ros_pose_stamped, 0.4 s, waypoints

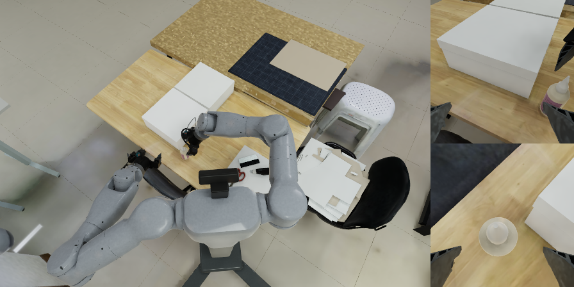R 420 139 97, 1 50 -87, 100 0 1, 75. L 358 297 178, 78 -23 -58, -28 -96 1, 83. Camera -182 18 1267, 47 -2 -89, -7 -100 -2
right_pose: {position: {x: 0.4204, y: 0.1388, z: 0.0971}, orientation: {x: -0.683, y: -0.683, z: -0.186, w: 0.180}}
right_gripper: {position: 0.0749}
left_pose: {position: {x: 0.3584, y: 0.2966, z: 0.1784}, orientation: {x: 0.880, y: -0.123, z: 0.455, w: 0.067}}
left_gripper: {position: 0.0826}

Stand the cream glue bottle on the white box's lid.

right_pose: {position: {x: 0.4160, y: 0.1566, z: 0.0645}, orientation: {x: -0.681, y: -0.686, z: -0.183, w: 0.181}}
right_gripper: {position: 0.0703}
